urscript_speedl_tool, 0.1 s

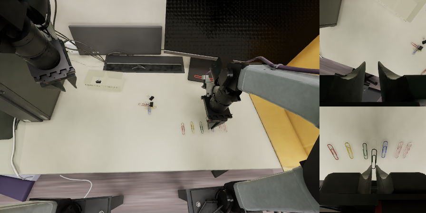R 213 499 203, 1 100 2, 100 -1 7, 8. L -239 331 247, -18 92 34, 90 1 44, 27. Camera 544, 4 87 49, 100 -5 0

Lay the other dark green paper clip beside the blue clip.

speedl(in_tool([-0.002, 0.000, 0.029, 0.00, -0.03, 0.00]), a=5) # right
rq_move(250) # right
speedl(in_tool([0.000, 0.000, 0.000, 0.00, 0.00, 0.00]), a=5) # left
rq_move(179) # left
